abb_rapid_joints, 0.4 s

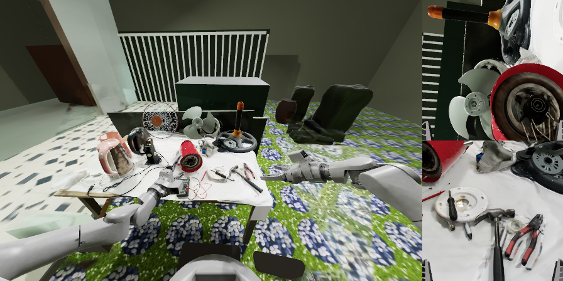R joints -65 -52 18 -119 31 -51 40, 535 -286 197, 60 47 -65, 61 -79 0, 119. L joints 38 68 58 -114 21 25 25, 615 199 178, 94 -30 -15, -18 -5 -98, 119. Base. Camera 48 25 711, 84 0 -54, 0 -100 0
T_ROB_R: MoveAbsJ [-65.3,-51.7,18.4,-119.2,31.3,-51.0,39.7], vmax, fine, tool0;
T_ROB_R: g_MoveTo 119.0;
T_ROB_L: MoveAbsJ [38.3,68.1,58.2,-113.5,21.3,24.5,25.3], vmax, fine, tool0;
T_ROB_L: g_MoveTo 118.9;
Set_base [0.0,0.0,0.0];

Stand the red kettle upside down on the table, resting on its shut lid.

Set_base [19.6,-5.5,0.4];
